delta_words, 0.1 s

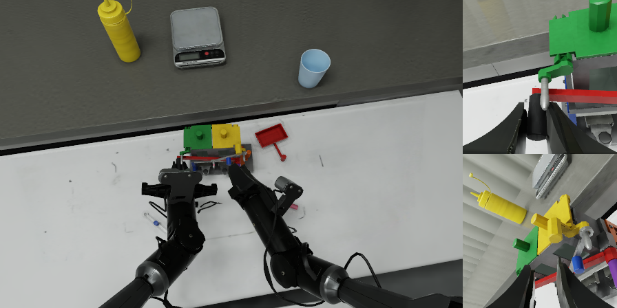R 14 615 215, -44 20 88, 52 85 6, 15. L -122 661 239, -17 47 87, 97 24 6, 13. Camera 794, 0 92 38, 100 0 0

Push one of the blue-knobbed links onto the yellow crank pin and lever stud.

R right 10 up 28 near 11 ccw 8 tipright 10 close 4 L right 0 close 13
